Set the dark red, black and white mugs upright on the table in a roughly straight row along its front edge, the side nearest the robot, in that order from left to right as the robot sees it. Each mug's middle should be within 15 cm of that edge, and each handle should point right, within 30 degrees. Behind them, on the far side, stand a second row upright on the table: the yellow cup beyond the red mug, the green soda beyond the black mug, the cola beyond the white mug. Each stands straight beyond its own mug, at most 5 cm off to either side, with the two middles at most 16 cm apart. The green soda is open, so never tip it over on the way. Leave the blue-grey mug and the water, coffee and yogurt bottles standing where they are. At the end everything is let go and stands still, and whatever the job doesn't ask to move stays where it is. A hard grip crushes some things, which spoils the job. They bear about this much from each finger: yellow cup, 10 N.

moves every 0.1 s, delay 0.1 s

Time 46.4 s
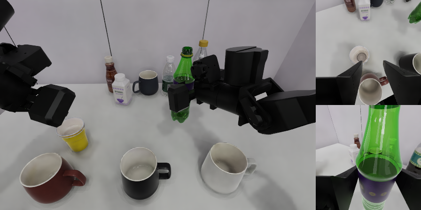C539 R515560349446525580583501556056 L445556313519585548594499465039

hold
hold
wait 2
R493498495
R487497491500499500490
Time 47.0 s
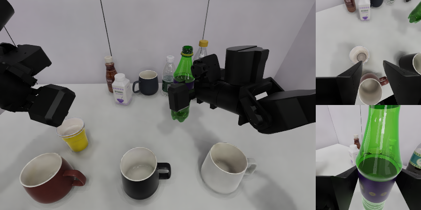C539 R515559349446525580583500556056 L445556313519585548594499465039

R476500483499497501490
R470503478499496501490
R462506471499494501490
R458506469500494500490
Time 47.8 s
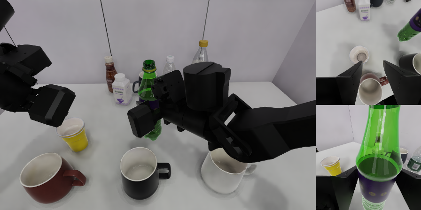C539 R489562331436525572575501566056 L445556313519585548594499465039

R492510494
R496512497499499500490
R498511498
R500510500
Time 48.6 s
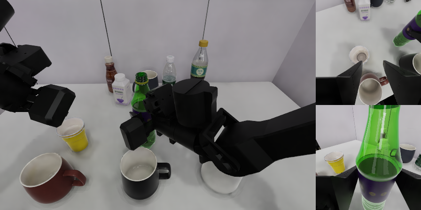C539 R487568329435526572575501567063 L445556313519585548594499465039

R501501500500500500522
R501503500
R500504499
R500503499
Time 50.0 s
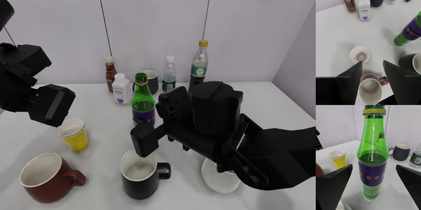C539 R496566322436525572575501566086 L445556313519585548594499465039

R538498498500501500500
R544496516500507500500
R549495530500512499500
R550494543500515499500
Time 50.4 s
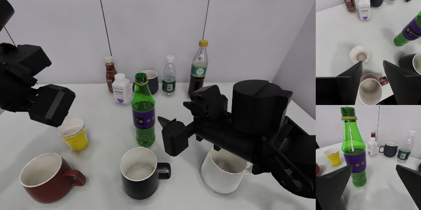C539 R514564327442526577580501560086 L445556313519585548594499465039

R548494549501517500500
R545494552500517500500
R545494552500518500500
R544493551500517500500
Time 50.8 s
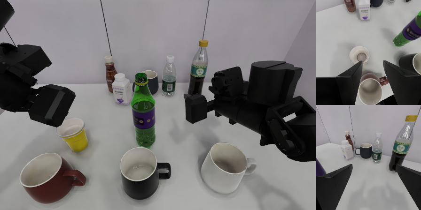C539 R533562347462526589592501540086 L445556313519585548594499465039

R543495550500516500500
R530496542501511500500
R517499534500507500500
R506501518500503500500
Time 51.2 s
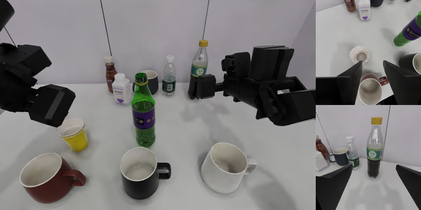C539 R545562364477526594597500524086 L445556313519585548594499465039

R502500507
hold
hold
hold
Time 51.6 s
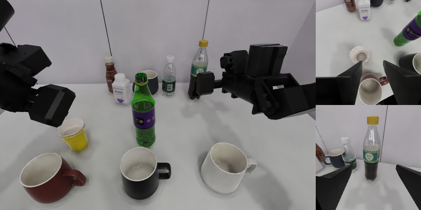C539 R546562366478526594597500523086 L445556313519585548594499465039

hold
R497501511
R494504523
R491506535
R490508541
R490508541
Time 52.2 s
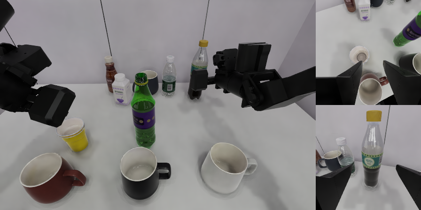C539 R543564379478526594597500523086 L445556313519585548594499465039

R491507538501500501500
R493506528501500501489
R495504520500500500489
R498502510500500500469
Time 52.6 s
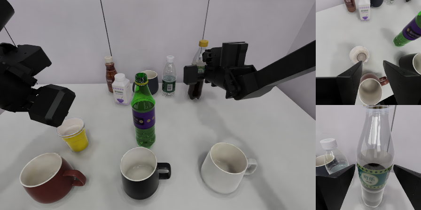C539 R540567391478525594597501523074 L445556313519585548594499465039

R499500503500500500470
R500500500500500500482
R500500500500500500489
R500501500500500500489
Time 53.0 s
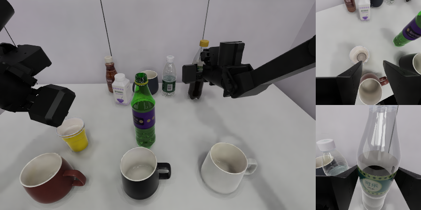C539 R539568391478525594597501523057 L445556313519585548594499465039

R500500500500500500489
R500492499
R500484500501500500490
R500475500
R500469500
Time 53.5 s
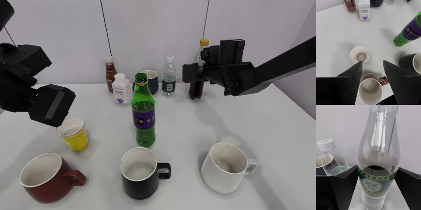C539 R540565391478527594597501523057 L445556313519585548594499465039

R500477500
R500491500
R500497500
R500497500
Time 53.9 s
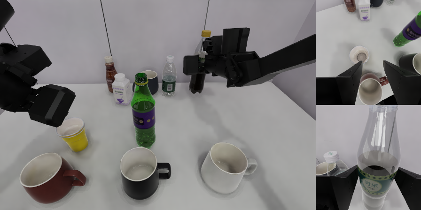C539 R540560391478526594597501523057 L445556313519585548594499465039

R499498500
R500497500
R500498501
hold
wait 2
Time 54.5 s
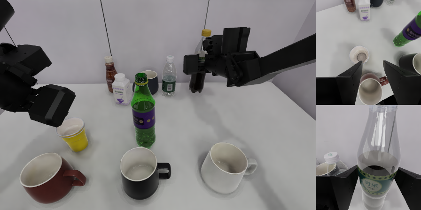C539 R540559392478525594597501523057 L445556313519585548594499465039

hold
R499500492
R499498484
R500500472
R500503464
R501506454499499500490
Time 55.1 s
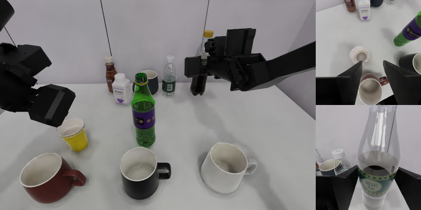C539 R539559382478525594597500523057 L445556313519585548594499465039

R500507449
R500506446500498500490
R500505446
R500507446500498500490
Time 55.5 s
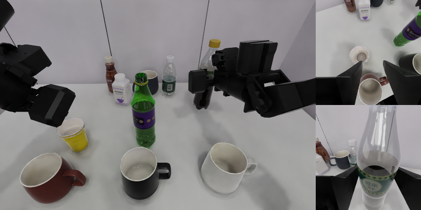C539 R539560360475525594597500525057 L445556313519585548594499465039

R500507447
R500507453499499500490
R501506459499499501490
R500508470
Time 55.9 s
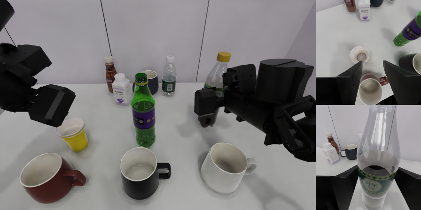C539 R539562341474525593596501527057 L445556313519585548594499465039

R500509479
R500510488
R500510493
R501509497
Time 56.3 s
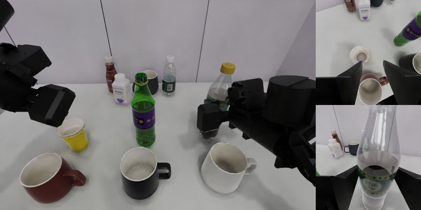C539 R539565335473525593596501527057 L445556313519585548594499465039

R501508499500500499490
R501506500
R500505499499499499490
R500503499499499500530
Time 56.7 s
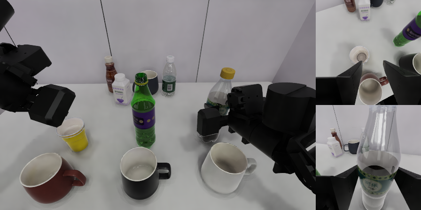C539 R539567334474525593596501527057 L445556313519585548594499465039

R500501500499500500530
R500501500499500500521
R500502500
R501503500
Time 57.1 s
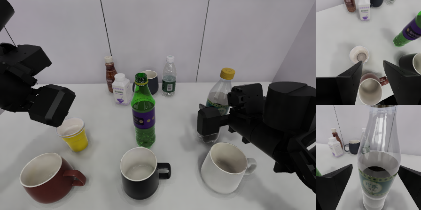C539 R539567334473525593596501528086 L445556313519585548594499465039

R500502499
hold
hold
hold
